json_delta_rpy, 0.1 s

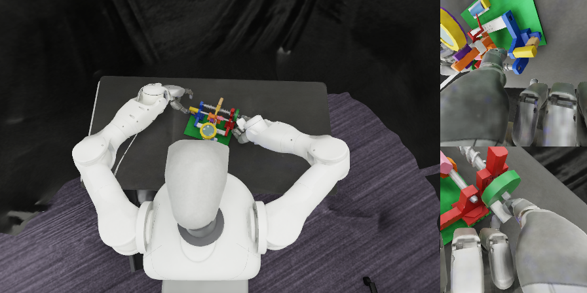R 487 -164 61, 82 40 -40, 49 -15 86, 14, tips -35 -88 193, -34 -109 193, -17 -77 100, 3 -78 93, 23 -84 83. L 547 84 112, -16 -34 -93, 99 -11 -13, 66, tips -52 59 201, -52 136 201, -20 75 101, 1 77 96, 18 80 85. Camera -9 -42 1240, 30 -2 -95, -2 -100 1

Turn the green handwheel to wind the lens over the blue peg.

{"right": {"position": {"x": -1.1, "y": 0.3, "z": 3.9}, "grip": 0.00}, "left": {"grip": 0.70}}
